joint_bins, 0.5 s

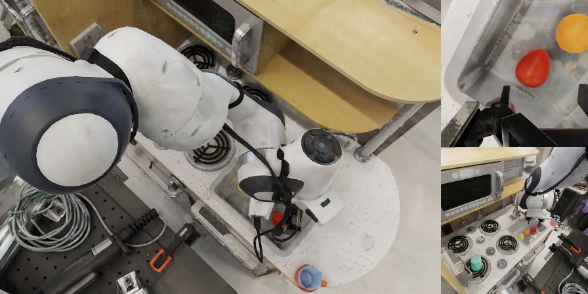R joints 9 74 -30 -89 45 147 11, 574 -234 67, -9 -8 -99, 80 59 -12, 70. Camera 332 -240 960, 26 26 -93, 70 -71 0

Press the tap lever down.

120 109 136 118 172 143 138 202
